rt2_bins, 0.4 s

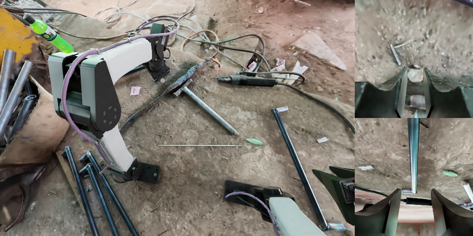R 117 -380 118, 19 8 -98, -34 94 1, 46. L 440 209 33, 31 31 -90, 73 -69 2, 24. Camera 94 6 551, 28 16 -95, 17 -98 -11

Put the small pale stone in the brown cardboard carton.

0 128 128 128 128 128 128 121 128 128 127 128 128 128 194
